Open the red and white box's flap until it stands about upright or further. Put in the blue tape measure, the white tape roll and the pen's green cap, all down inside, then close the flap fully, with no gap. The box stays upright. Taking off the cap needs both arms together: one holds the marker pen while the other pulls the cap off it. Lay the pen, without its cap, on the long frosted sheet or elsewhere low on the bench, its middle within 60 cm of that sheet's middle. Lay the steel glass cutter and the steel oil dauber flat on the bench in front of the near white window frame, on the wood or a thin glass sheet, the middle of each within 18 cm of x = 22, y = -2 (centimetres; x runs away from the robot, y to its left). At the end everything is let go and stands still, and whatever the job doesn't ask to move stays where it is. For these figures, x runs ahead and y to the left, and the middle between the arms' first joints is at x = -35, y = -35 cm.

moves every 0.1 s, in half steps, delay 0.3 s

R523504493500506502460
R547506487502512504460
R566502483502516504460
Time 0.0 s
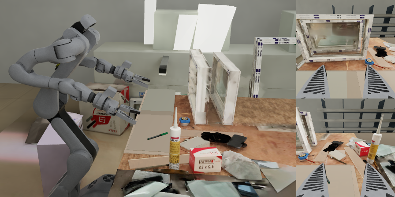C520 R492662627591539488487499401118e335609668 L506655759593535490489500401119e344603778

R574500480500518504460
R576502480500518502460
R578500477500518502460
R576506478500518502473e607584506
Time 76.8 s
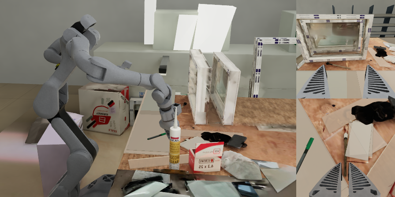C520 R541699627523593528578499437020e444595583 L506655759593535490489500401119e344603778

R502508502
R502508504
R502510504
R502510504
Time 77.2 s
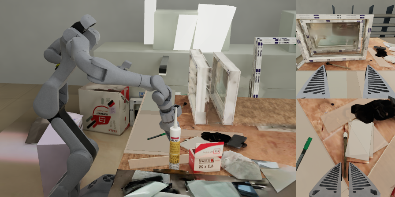C520 R541701627523593528577499437020e445596583 L506655759593535490489500401119e344603778

R502510504
R502508502
R500508502
R500510502
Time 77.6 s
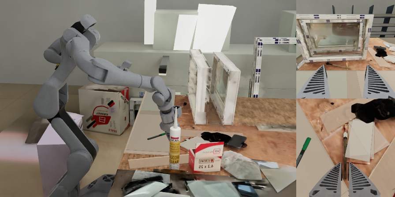C520 R542703628523593528577499437020e446597584 L506655759593535490489500401119e344603778

R500512504
R500510502
R500506500
R500506500
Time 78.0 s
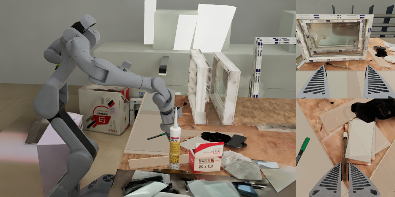C520 R542704629524593528577499437020e446598584 L506655759593535490489500401119e344603778

R498506500
R498506498
R498506498
R498508498
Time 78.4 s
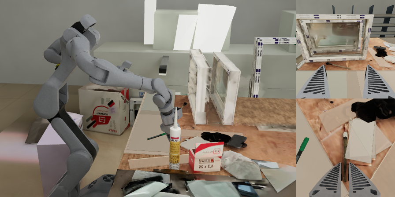C520 R542705629524593528577499437020e446598585 L506655759593535490489500401119e344603778

R500500500
hold
R498500500
R498498498
R498496496
R498496496
R498498496
R498498496
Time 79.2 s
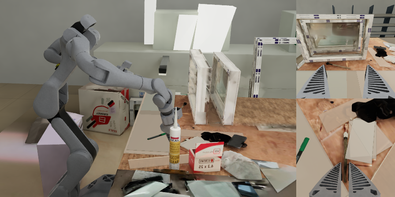C520 R542705629524593528577499437020e446598585 L506655759593535490489500401119e344603778

R497498494
R497500494
hold
hold
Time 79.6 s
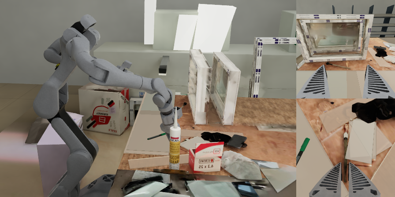C520 R542705629524593528577499437020e446598585 L506655759593535490489500401119e344603778

hold
R500502498
R500504498
R500506498
R500506500
R500504502
R498504502
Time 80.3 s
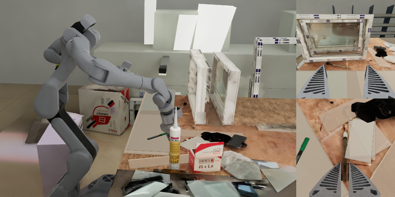C520 R542705629523593528577500436020e446598585 L506655759593535490489500401119e344603778

R498504500
R500504500
hold
hold
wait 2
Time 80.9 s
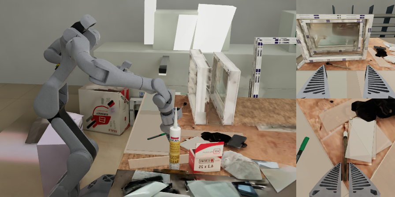C520 R542705629523593528577500436020e446598585 L506655759593535490489500401119e344603778

R500500500500500500494
R500500500500500500494
R500500500500500500491
R500500500500500500493
R500500500500500500495
R500500500500500500495
R500500500500500500495
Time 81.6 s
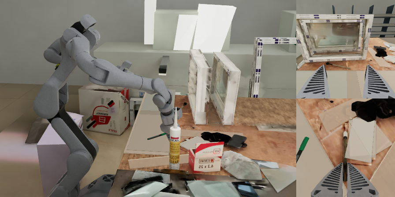C520 R542705629523593528577500437009e446598585 L506655759593535490489500401119e344603778

R502492500505500511504
R502484500509500525500
R508478499509500531500
R510476501509498529500
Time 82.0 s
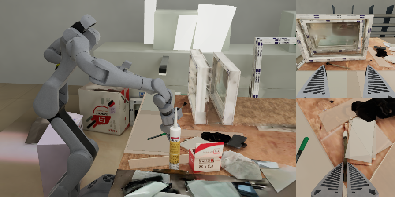C520 R542705629522593529577501437009e448598586 L506655759593535490489500401119e344603778

R508480503511498527500
R509482507511498525500
R503488506506498513500
R497492506
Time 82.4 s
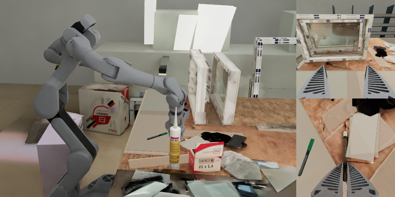C520 R541703628501594535575522438009e460598594 L506655759593535490489500401119e344603778

R486494500
R481492494
R484482498499502494500
R488474499497504490500
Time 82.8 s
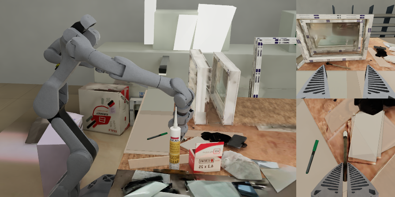C520 R540702628493592538574530440009e466598600 L506655759593535490489500401119e344603778

R492460501497504488500
R496450500498504486500
R500464500499502492500
R502482500
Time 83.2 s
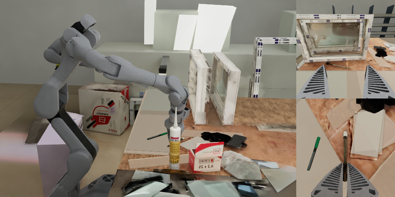C520 R537700627497593536575525439009e461596594 L506655759593535490489500401119e344603778

R502490504
R500492502
R500494502
R502494502
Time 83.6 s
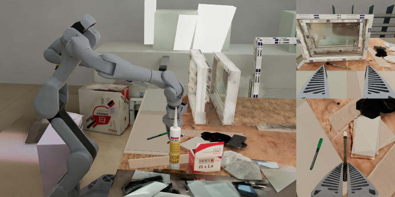C520 R536695627502594535576521438009e456593589 L506655759593535490489500401119e344603778

R502494502
R502496502
R502498502
R500498502
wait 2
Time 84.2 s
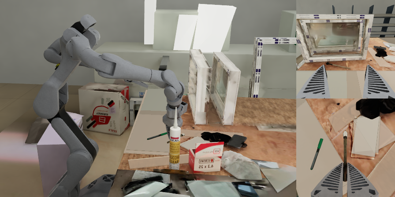C520 R536694627502594535576521438009e456592589 L506655759593535490489500401119e344603778

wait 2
R507498523500500498500
R513494547500498496500
R513494565500496496500
R512498569500496496500
R512498571500494496500
R512498569500494496500
R512498571500494496500
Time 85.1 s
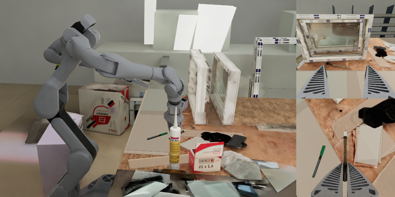C520 R540692636505594535577519439009e459592591 L506655759593535490489500401119e344603778

R512500571498496496500
R512500573498496496500e524522532
R510500573500494496500e524522532
R503512568498494496500
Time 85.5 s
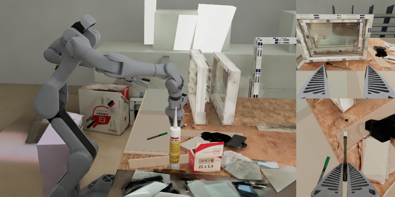C520 R543691650507594535579516441009e463593595 L506655759593535490489500401119e344603778

R506506570498496496500
R506504574498494496500
R506506574498494496500
R506508574500496496500
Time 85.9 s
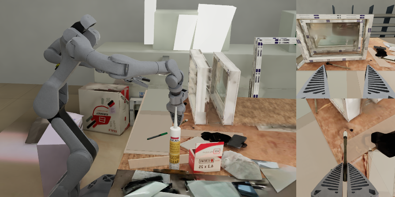C520 R547690664510594534581512443009e468596601 L506655759593535490489500401119e344603778

R504508574500496496500
R502512572500496498500
R502512574498494498500
R502512574498494496500
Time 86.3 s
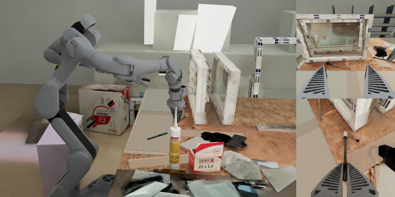C520 R549689678512593533583509445009e472599609 L506655759593535490489500401119e344603778

R500510576500496496500
R498514575500496496500
R498516573498496496500e517502546
R498514575498496496500e517498548
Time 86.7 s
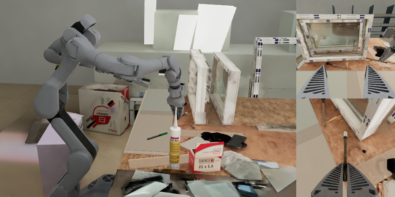C520 R550690692514593533585506448009e477601618 L506655759593535490489500401119e344603778

R510508573499494494500
R510516575499494494500
R510524569499496494500
R505522544
